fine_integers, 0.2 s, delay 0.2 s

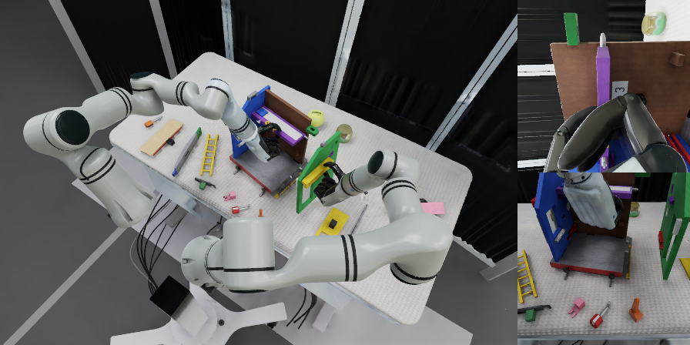R 416 -188 188, 75 66 -9, -3 -11 -99, 20, tips -15 98 107, -32 117 133, -29 87 77, -41 86 60, -60 81 54. L 455 -13 191, 100 -4 -9, -9 2 -100, 11, tips 14 97 105, 40 108 134, 36 84 80, 48 85 63, 64 81 53. Camera -136 -338 976, 46 31 -83, 57 -82 0
41567,-18849,18789,-15802,6555,-6841,1991,-1523,9804,10727,-3209,11682,13278,-2860,8682,7738,-4091,8618,6003,-5981,8076,5425,45479,-1349,19124,-12387,13151,-11867,1114,1430,9685,10537,4010,10801,13435,3556,8448,8049,4849,8523,6324,6402,8083,5300

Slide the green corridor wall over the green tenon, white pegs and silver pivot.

42115,-16859,18405,-14896,6505,-6452,0,-1525,9802,10732,-3205,11642,13264,-2856,8684,7729,-4091,8618,6003,-5982,8075,5427,45495,-1338,19119,-12389,13151,-11862,0,1441,9675,10570,4001,10757,13414,3556,8448,8048,4849,8523,6323,6405,8082,5305
